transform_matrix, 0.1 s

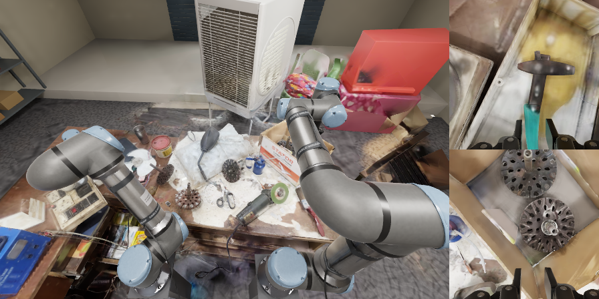R 516 -425 268, 0 0 -100, 0 -100 0, 26. L 531 712 12, 7 8 -99, 93 -37 3, 27. Camera -126 -59 955, 65 2 -76, 1 -100 -1
right matrix: 1.000 -0.002 0.000 0.516 -0.002 -1.000 -0.001 -0.425 0.000 0.001 -1.000 0.268; gripper: 0.026
left matrix: 0.362 0.930 0.065 0.531 0.927 -0.366 0.077 0.712 0.096 0.032 -0.995 0.012; gripper: 0.027

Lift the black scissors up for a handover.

right matrix: 1.000 -0.002 -0.001 0.516 -0.002 -1.000 -0.001 -0.425 -0.001 0.001 -1.000 0.268
left matrix: 0.363 0.930 0.066 0.528 0.927 -0.367 0.078 0.687 0.096 0.033 -0.995 0.082; gripper: 0.058
